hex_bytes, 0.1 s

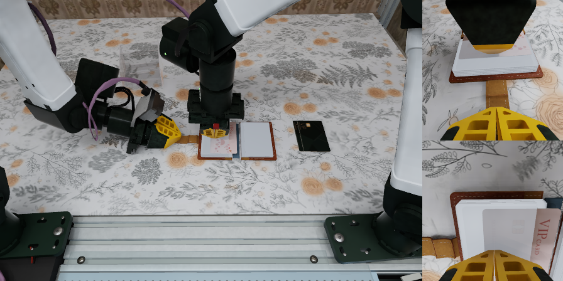R -3 433 374, -4 100 3, 100 4 -4, 0. L -85 444 377, 93 37 -3, -5 4 -100, 0. Camera 457, -2 77 63, 100 2 0

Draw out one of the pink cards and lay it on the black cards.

7FE7FB7FE800800800FFF800800800800800800FFF
